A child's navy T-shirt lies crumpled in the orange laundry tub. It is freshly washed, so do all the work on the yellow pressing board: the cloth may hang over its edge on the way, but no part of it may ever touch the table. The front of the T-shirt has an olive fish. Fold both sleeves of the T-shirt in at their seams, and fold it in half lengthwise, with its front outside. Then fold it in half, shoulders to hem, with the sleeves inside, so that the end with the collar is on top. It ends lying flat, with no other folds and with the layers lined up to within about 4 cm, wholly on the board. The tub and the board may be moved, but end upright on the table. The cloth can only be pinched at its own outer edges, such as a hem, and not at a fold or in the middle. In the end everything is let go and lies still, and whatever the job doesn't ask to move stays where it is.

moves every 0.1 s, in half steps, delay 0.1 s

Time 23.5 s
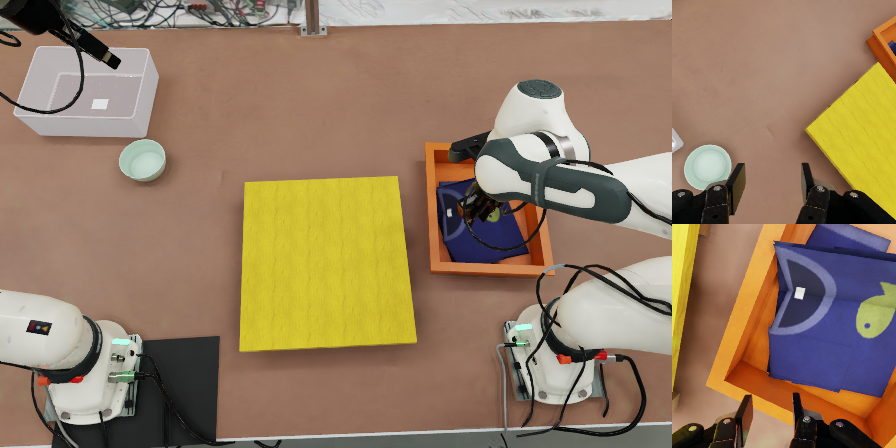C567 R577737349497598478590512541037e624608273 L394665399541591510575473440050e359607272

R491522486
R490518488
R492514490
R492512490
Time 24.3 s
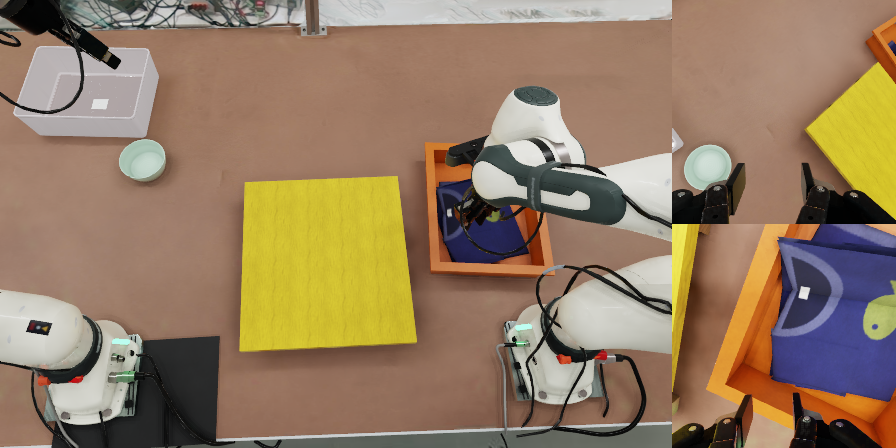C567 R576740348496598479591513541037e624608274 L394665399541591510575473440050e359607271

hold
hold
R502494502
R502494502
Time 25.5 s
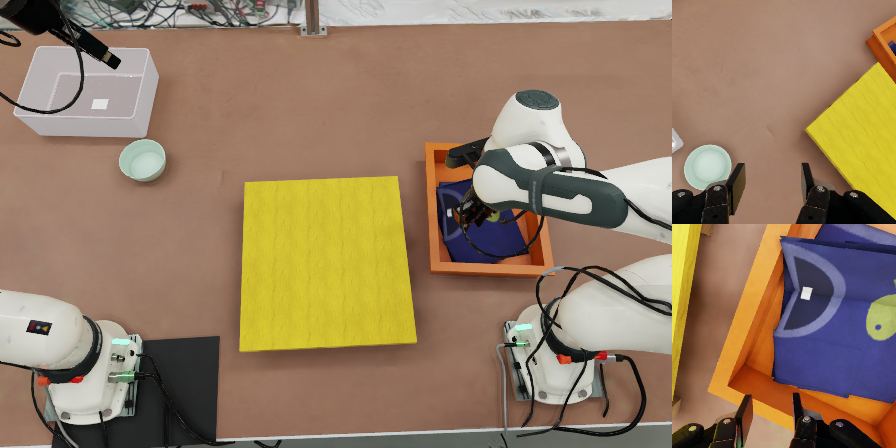C567 R575740348495598480591513540037e625608273 L394665399541591510575473440050e359607271

R502502496
R502500498
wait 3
R496528498500500502492
R492558498500498502492
R488574498500498502492
R484594497
R480604497498498502500
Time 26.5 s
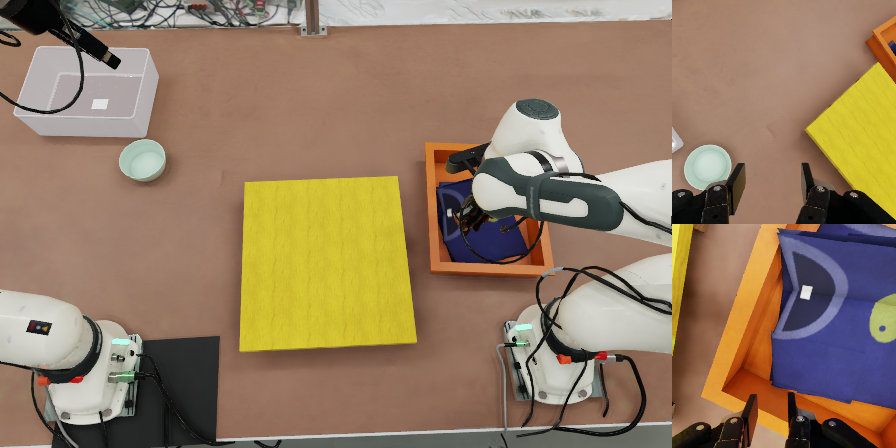C567 R576745347494598481591513540029e624608276 L394665399541591510575473440050e359607271

R480594499
R482588495
R482578495
R482568495
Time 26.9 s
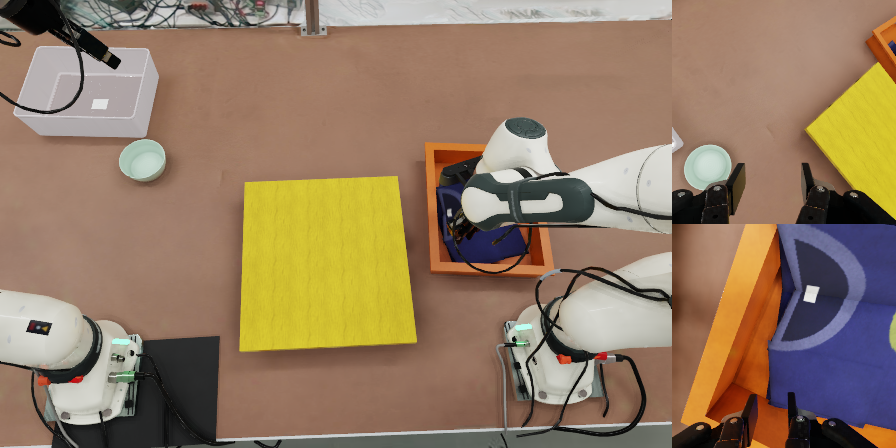C567 R574758346493598481590514540029e619606288 L394665399541591510575473440050e359607271

R484554495
R486548497
R486542497
R486538499
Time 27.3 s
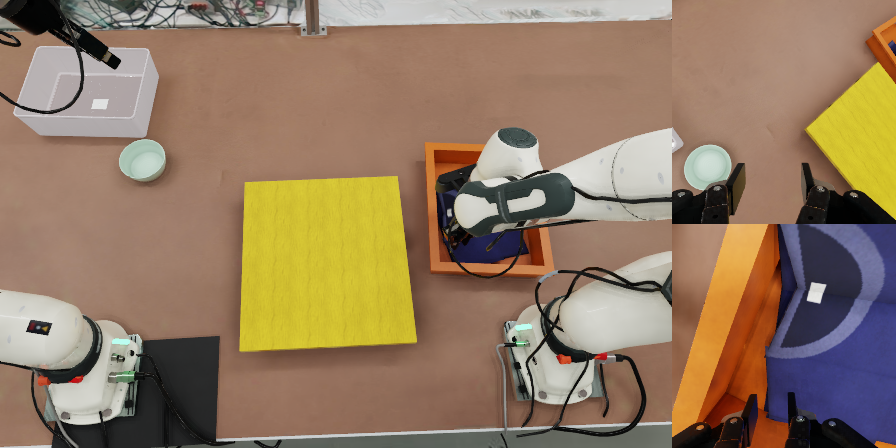C567 R574763345494598481590514540029e616606295 L394665399541591510575473440050e359607271

R486536497
R486536497
R486538497
R488536498
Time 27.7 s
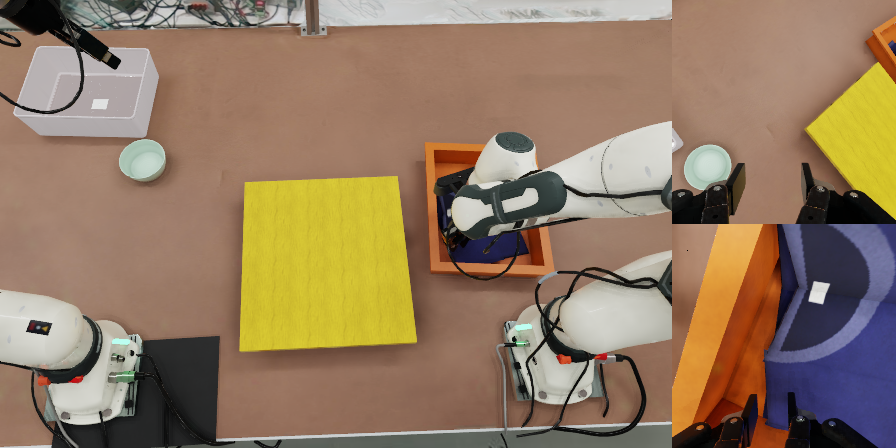C567 R574766345493598481590514540029e614606298 L394665399541591510575473440050e359607271

R488532498
R488526500
R488520500
R486518501
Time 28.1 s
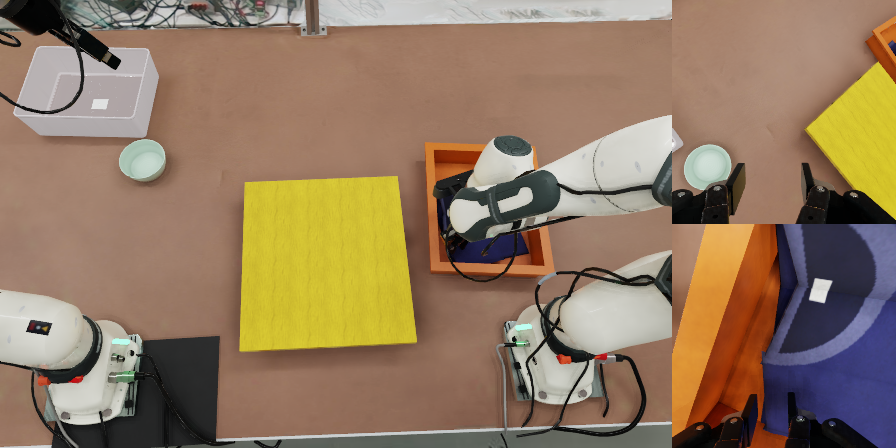C567 R574768344494598481590514540029e613607301 L394665399541591510575473440050e359607271

R486516501
R486516501
R488514502
R490512502
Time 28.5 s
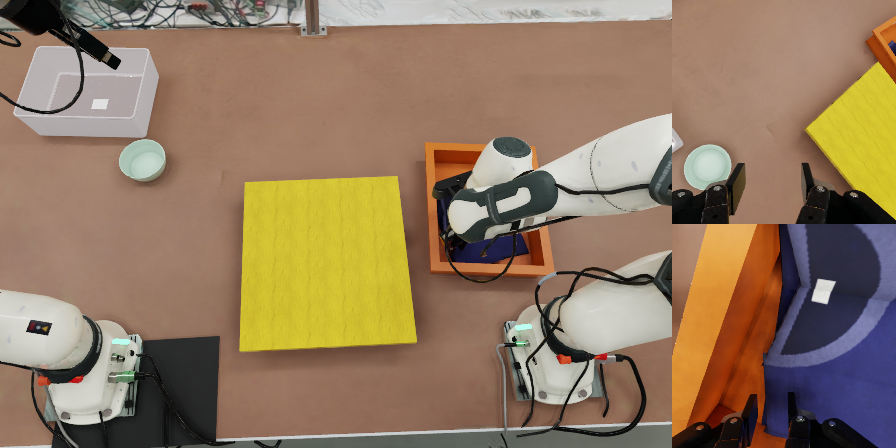C567 R573769344494598481590514541029e612607302 L394665399541591510575473440050e359607271

R492508502
R496504502
hold
R502496502
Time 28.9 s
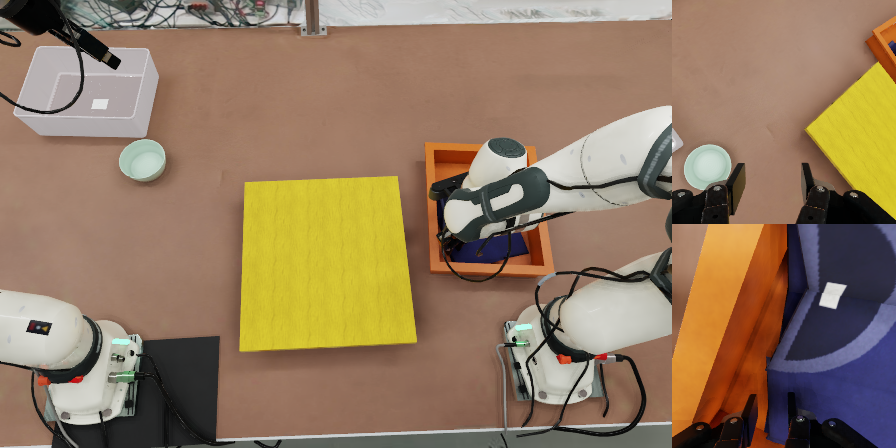C567 R572770344493598480590514541029e611607305 L394665399541591510575473440050e359607271

R502496502
R502496502
R502496502502500500472
R502496502502500500472
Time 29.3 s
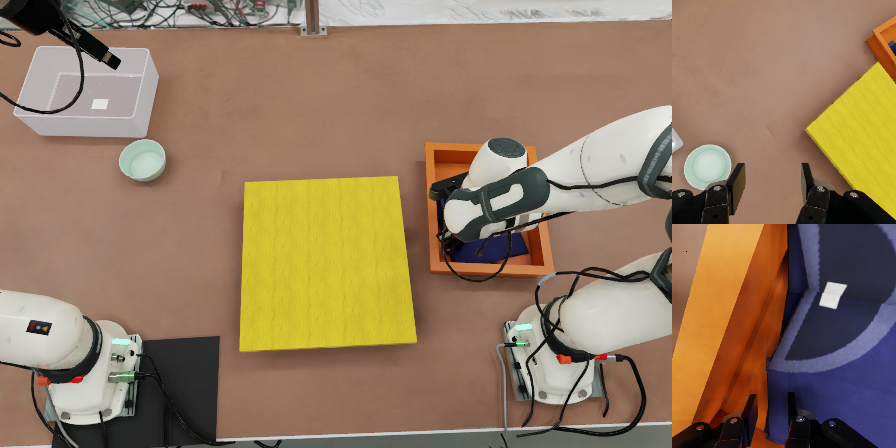C567 R572770344493598480590514541028e611607305 L394665399541591510575473440050e359607271

R502496502502500500473
R502496500500500500489
R502496498500500500489
R502496498500500500489
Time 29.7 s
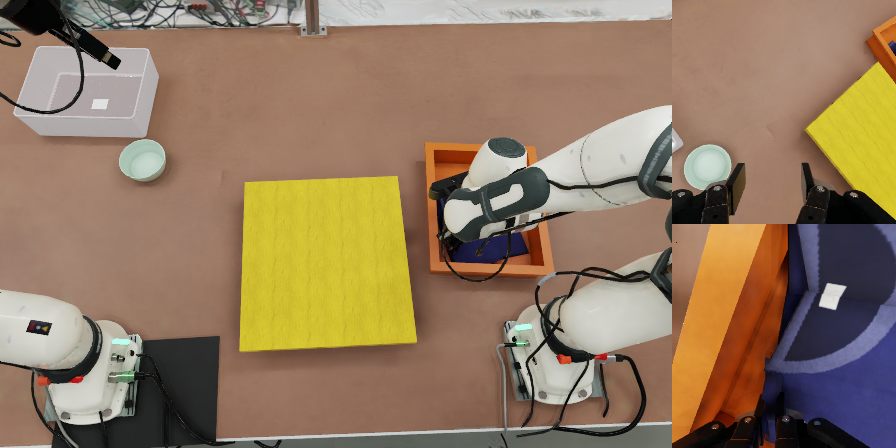C567 R572770345493598480590514541011e611607305 L394665399541591510575473440050e359607271

R502496498
R502496498
R502496498
R502496498
R502498498
R504498498
R504498496
R504500496
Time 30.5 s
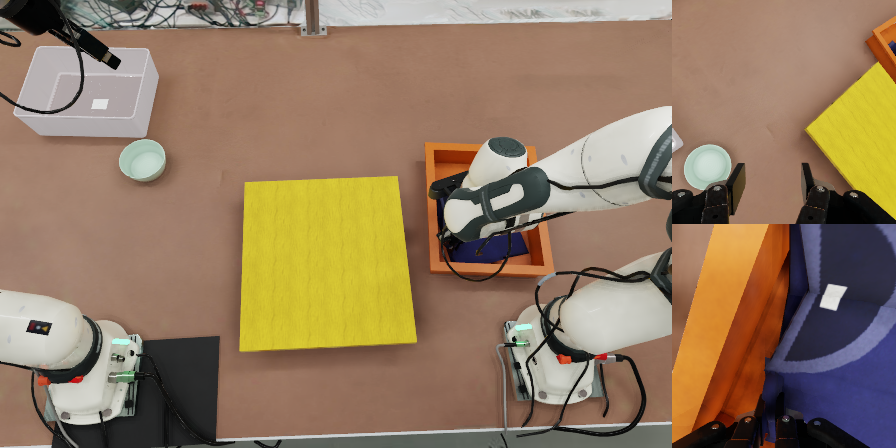C567 R572770345493598481590514541011e611607305 L394665398541591510575473440050e359607271

R504500496
R504500496
R504500498
R504500498
